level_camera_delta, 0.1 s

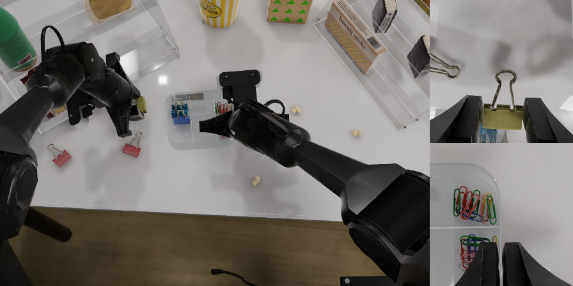R 50 806 354, -3 91 42, 100 -1 8, 2. L -156 801 390, 26 95 14, -20 -9 98, 31. Camera 850, 0 93 36, 100 0 0

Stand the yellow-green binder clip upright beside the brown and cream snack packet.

R500500500500500500498 L490501501525507498497
